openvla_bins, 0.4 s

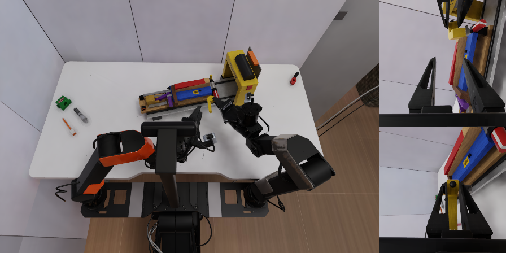R 96 -100 869, -56 -62 55, 29 47 83, 15. L 36 -56 848, 40 -82 40, 20 50 84, 36. Camera 896, 2 -46 -89

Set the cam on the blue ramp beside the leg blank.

118 123 130 127 114 136 0 128 128 128 128 128 128 92
